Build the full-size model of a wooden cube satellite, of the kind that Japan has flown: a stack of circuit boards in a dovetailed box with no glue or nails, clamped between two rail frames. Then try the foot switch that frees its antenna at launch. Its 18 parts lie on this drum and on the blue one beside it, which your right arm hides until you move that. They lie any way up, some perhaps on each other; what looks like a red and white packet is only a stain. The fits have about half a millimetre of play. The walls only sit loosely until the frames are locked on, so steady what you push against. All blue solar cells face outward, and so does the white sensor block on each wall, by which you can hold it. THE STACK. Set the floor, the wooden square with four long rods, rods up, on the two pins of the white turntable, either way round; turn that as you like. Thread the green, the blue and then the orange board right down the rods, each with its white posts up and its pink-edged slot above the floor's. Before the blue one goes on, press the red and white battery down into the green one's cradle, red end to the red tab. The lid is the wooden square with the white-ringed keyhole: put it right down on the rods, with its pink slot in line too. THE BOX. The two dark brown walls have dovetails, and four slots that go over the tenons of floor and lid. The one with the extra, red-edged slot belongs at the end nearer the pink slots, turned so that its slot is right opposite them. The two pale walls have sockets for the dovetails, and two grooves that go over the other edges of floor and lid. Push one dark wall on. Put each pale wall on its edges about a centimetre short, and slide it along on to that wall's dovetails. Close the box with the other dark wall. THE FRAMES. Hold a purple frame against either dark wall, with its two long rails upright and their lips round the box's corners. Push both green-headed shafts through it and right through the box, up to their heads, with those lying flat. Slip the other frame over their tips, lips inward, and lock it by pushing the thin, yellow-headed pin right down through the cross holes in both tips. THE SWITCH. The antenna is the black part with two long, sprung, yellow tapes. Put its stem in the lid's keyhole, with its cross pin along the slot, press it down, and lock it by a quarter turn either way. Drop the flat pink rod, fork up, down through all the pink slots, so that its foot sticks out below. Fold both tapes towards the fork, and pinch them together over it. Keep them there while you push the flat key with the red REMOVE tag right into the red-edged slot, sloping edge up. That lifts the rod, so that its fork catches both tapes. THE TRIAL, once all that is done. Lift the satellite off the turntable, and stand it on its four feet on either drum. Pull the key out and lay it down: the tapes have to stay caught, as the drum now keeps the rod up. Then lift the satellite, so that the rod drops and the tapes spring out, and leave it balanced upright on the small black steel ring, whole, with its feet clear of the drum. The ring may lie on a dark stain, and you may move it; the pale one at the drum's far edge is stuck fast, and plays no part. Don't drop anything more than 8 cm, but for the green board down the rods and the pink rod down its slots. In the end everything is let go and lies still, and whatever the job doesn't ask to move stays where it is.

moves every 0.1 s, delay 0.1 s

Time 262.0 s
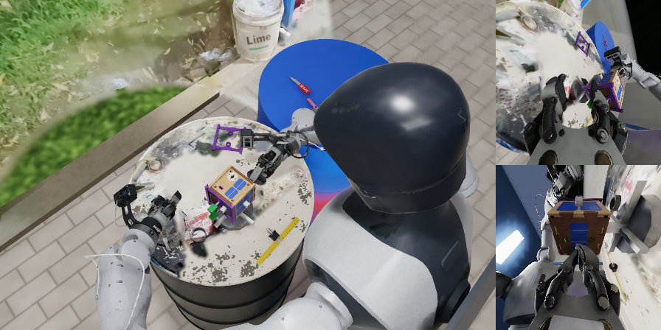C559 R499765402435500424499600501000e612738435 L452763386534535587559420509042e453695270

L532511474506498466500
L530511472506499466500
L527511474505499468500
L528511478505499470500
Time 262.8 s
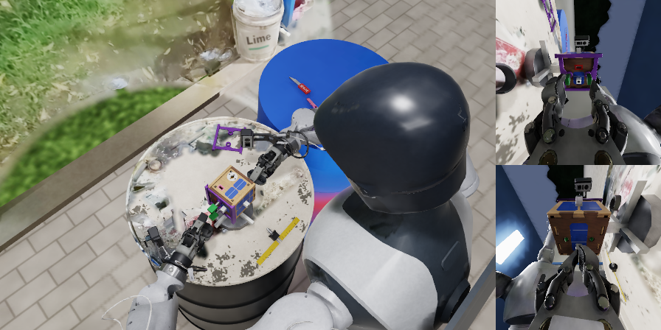C559 R499765402435500424499600501000e612738435 L470766375543497590499400498042e455710265

hold
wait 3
L502501501
L505501503
L505500504
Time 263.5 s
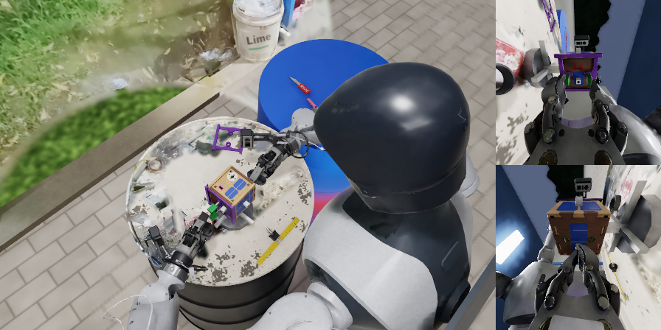C559 R499765402435500424499600501000e612738435 L470767375542498591499400498042e455710265

L506500504
L506500505e503508497
L507500504e503509496
L505499503
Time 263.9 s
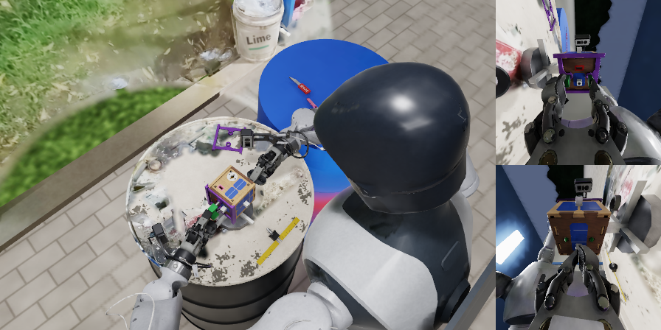C559 R499765402435500424499600501000e612738435 L473767377543498590499400498042e456712265

L505500504
L505500504
L506500504
L505500504
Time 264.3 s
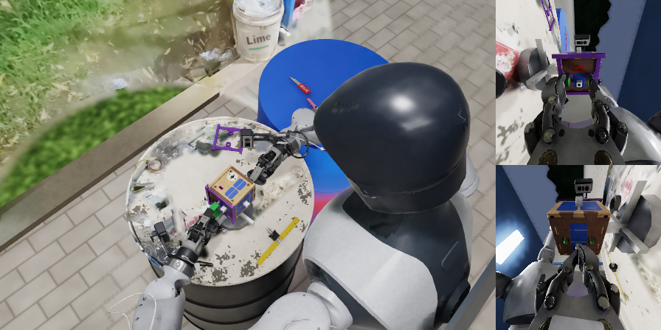C559 R499765402435500424499600501000e612738435 L473767378542498591499400498042e456713265

L505499503e503507497
L504499503e503507496
L500500500
hold
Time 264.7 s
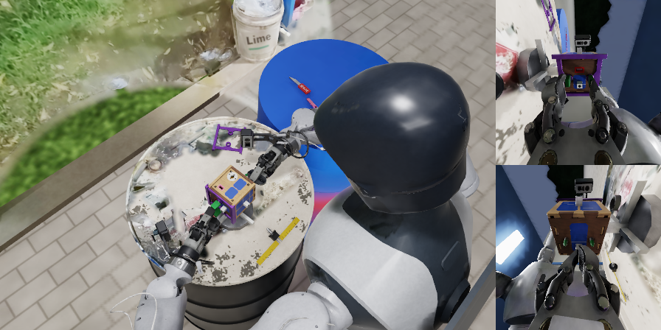C559 R499766402435500424499600501000e612738435 L474767379542498591499400498042e457714264

hold
hold
hold
R506500507
R512500514
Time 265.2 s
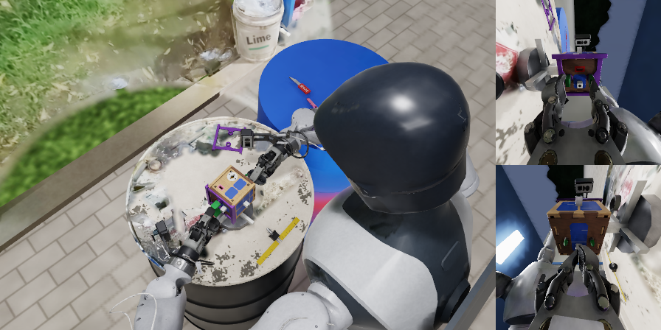C559 R500765402436500423499600501000e614737435 L474767379543498590499400498042e457715264

R512488522496509493514
R509475524491517485506
R505468517489520482500
R500467513489522480500
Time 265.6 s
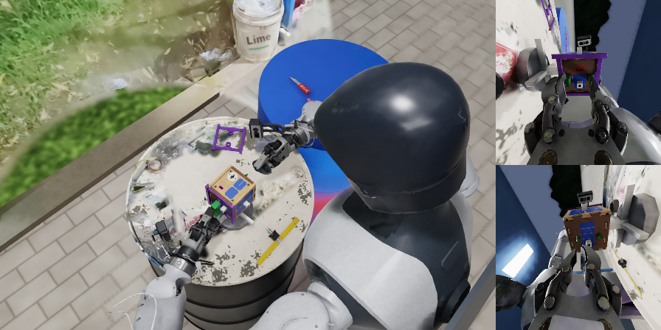C559 R502759410424503435513599490005e622732436 L474767379543498590499400498042e457715265

R495472513488521480500
R491476517488521480500
R486482522489521480513
R483484525489521481513
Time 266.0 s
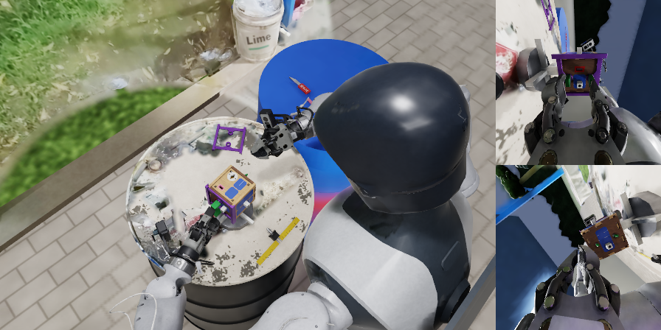C559 R497749419409524465537584460007e631724437 L474767379543498590499400498042e457715265

R480488527489521481508e485507503
R479490525489521481500e475511505
R478495524487521482500
R477498523488521481500
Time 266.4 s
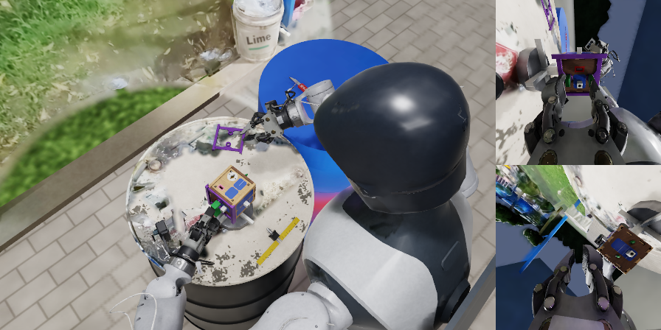C559 R490749431413548489542560432014e623725438 L474767379543498590499400498042e457715265

R476503526488522481513
R475504524488521482513
R477513524487521481508
R477518522487522481500
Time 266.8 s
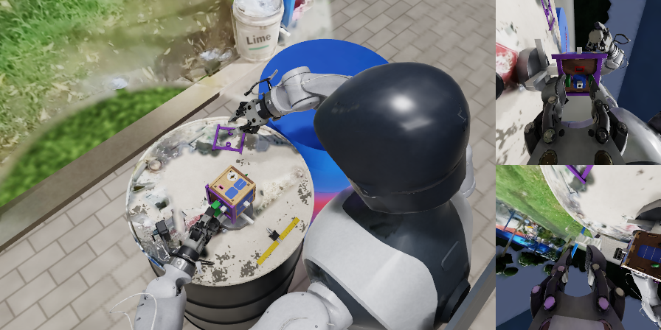C559 R484753442428569503532538413026e606727440 L474767379543498590499400498042e457715265

R480530518487522480500
R482540513487521480500
R488555508488521480500
R492564504488521481500
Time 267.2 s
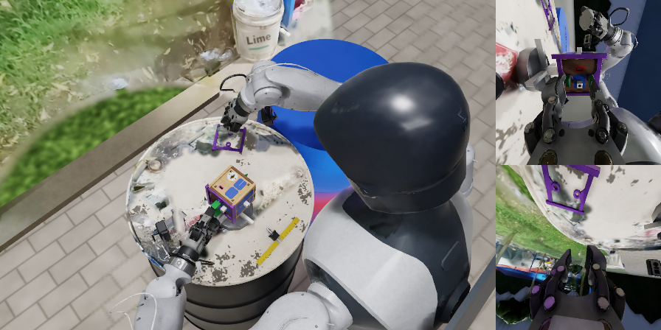C559 R477771450458590508505511401027e582726436 L474767379543498590499400498042e457715265

R495555501490516485500
R496541500493512488500
R497519500496506494500
R498504499
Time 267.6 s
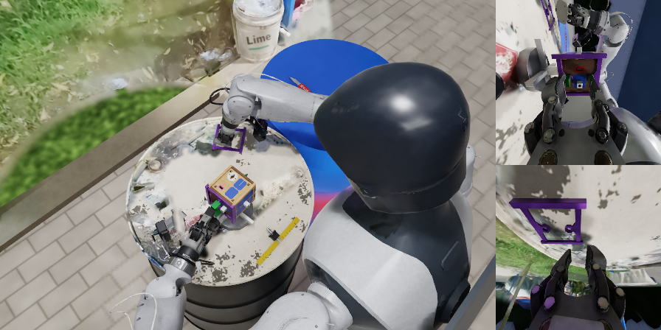C559 R476788451475597504488501401027e569727429 L474767379543498590499400498042e457715265

hold
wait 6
R497510502
R494521504
R495525502
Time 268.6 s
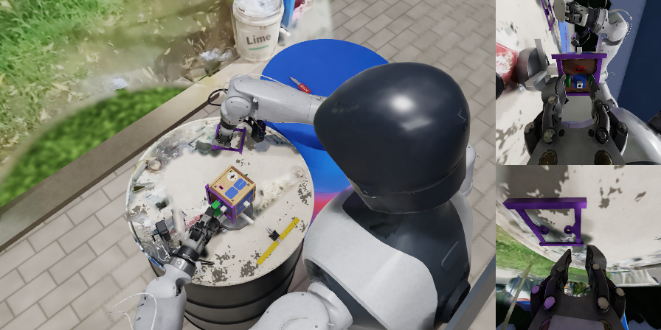C559 R474791452474596504488501401027e567727427 L474767379543498590499400498042e457715265

R497525499
R499516498500500500472
R501507497500500500472
R501502499500500500485
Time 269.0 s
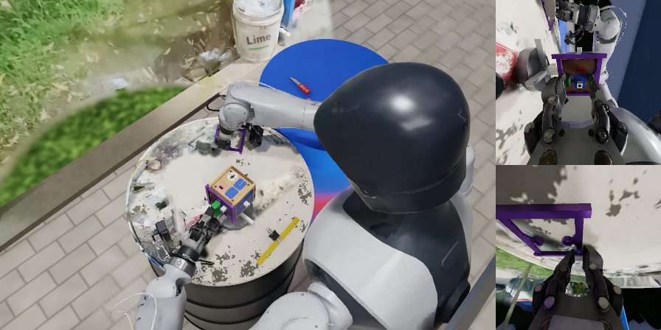C559 R473797452474596504488501401009e565728425 L474767379543498590499400498042e457715265

R501502501500500500492
R501502501500500500492
R501502500500500500492
R501502500
R501502500
R501502500
R501502500
R501502500
R501502500
R501502500
R501502500
R501502500500500499514
R501502500500500499509
R501503500500500499505
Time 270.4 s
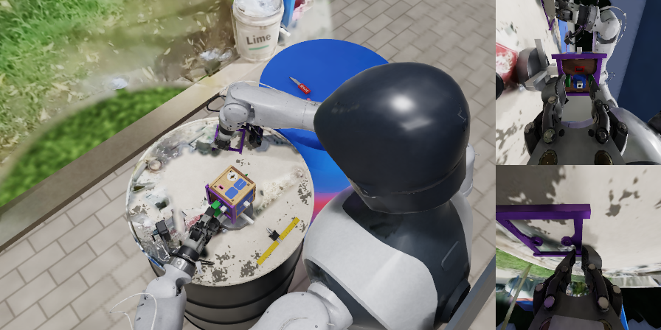C559 R474797452474596504488501401014e565728425 L474767379543498590499400498042e457715265

R499502498
R499502498
hold
R500500500500500500483
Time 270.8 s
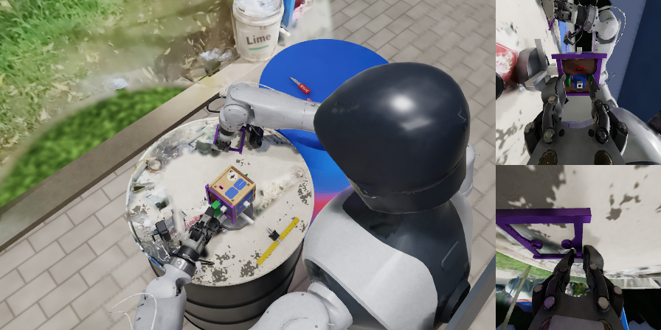C559 R474798452474597504488501401017e564728425 L474767379543498590499400498042e457715265

R499500500500500500483
R499499500500500500490
R500499500500500500490
R500500500500500500490
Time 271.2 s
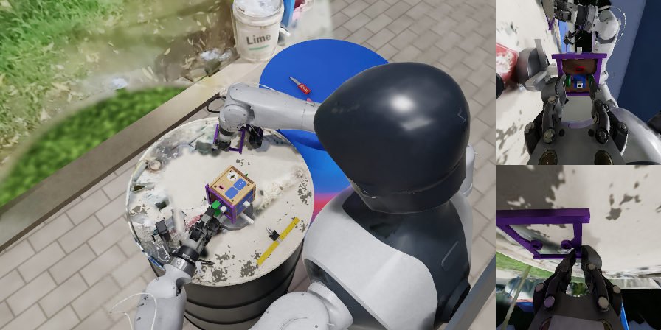C559 R474798452475597504488501401010e565728425 L474767379543498590499400498042e457715265

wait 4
R500490500
R500480500
R503469518508500500490
R508465535516499499490
R516476554525498497490
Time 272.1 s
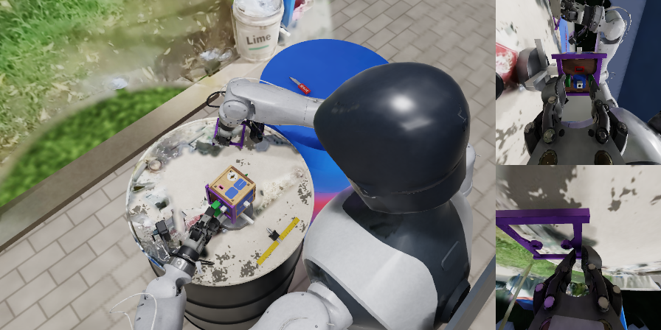C559 R476789458476596514489512401010e567726428 L474767379543498590499400498042e457715265

R520489566531498496490
R523490568532497495490
R523484565533496495490
R521474560534496495490
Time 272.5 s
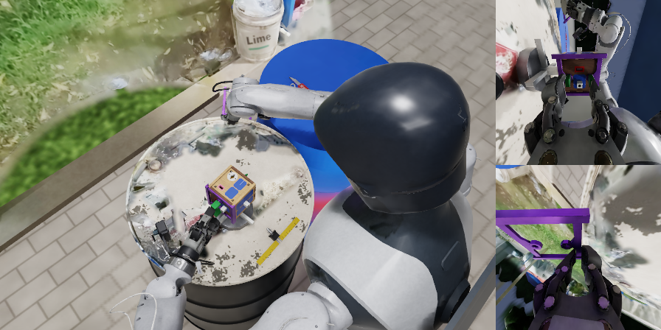C559 R484783485480581556496556417010e573723433 L474767379543498590499400498042e457715265

R520469555533496494490
R517461548533495494490
R516457542533495493491e514498507
R514453533533495493491e514499506
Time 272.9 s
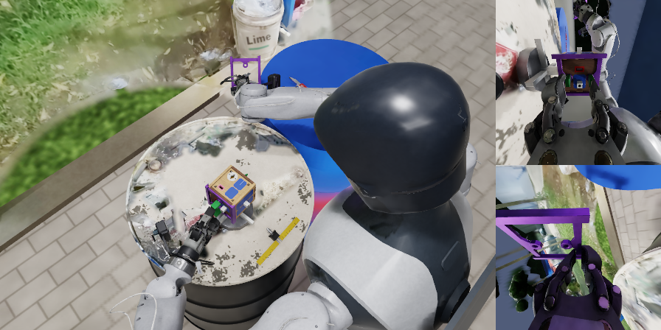C559 R490767505480545587508589455010e579721436 L474767379543498590499400498042e457715265

R513454525532495493491
R510452516532495492491
R509447510532495492491
R506446500532494491491
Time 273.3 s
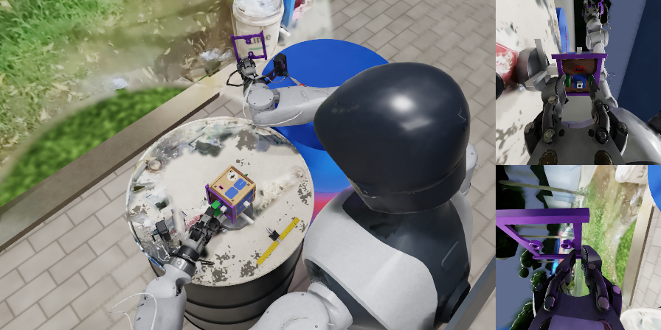C559 R494749512477508597519598496010e583720439 L474767379543498590499400498042e457715265

R505447495532495491491e514498505
R502450486532495491491e513501504
R503457480531495491491
R501462472531495489491
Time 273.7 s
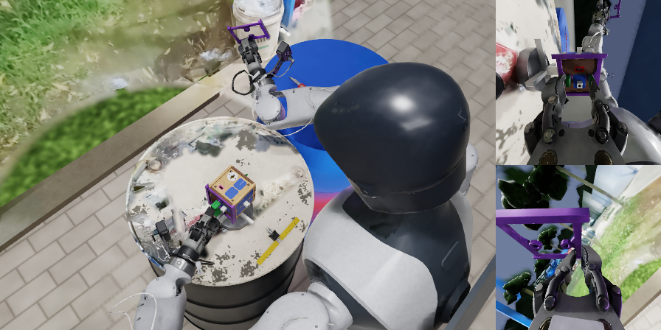C559 R494727507467466588529585544010e587718441 L474767379543498590499400498042e457715265

R500462468531496489491
R497467460532495489491e514501503
R497471456532496489491e517504502
R499484455529497490491
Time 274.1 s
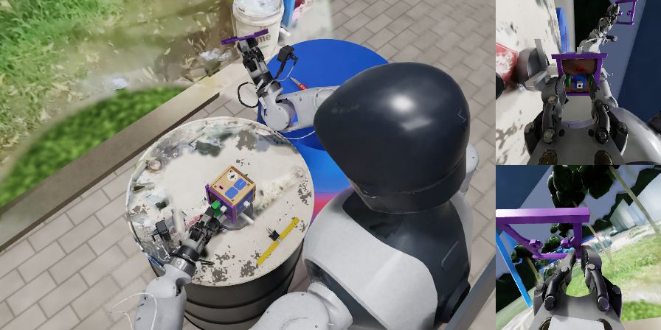C559 R493712490452435560536548580010e592716442 L474767379543498590499400498042e457715265

R498487451530496489491
R497494448531496488491
R498497447532497489491e516502502
R498506446532497489491e518506501
